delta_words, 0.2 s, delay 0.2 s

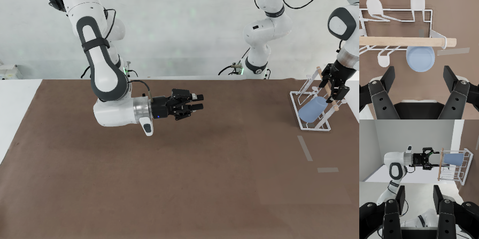R 76 596 515, 99 -6 13, 6 100 1, 44. L 594 688 640, 0 100 -1, -3 -1 -100, 81. Camera 891, 1 80 59, 100 -1 0

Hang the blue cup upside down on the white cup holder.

R right 0 tipaway 0 open 1 L left 10 up 46 near 1 tipaway 1 close 1
